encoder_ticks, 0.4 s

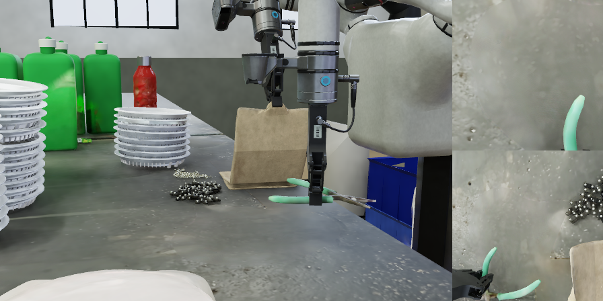R joints 85 73 -122 -93 -77 -76 263, 289 52 176, 3 44 -90, -6 -90 -44, 9. L joints -44 -68 107 98 100 105 -206, 301 269 58, -1 0 -100, -34 -94 1, 16. Camera 590 927 253, -23 -96 -18, -97 23 0
3013,2883,657,988,1168,1184,5040,9,1546,1273,3270,3168,3188,3241,-301,16

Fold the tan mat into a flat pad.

3007,2892,649,985,1156,1195,5041,0,1546,1273,3270,3168,3188,3241,-301,0
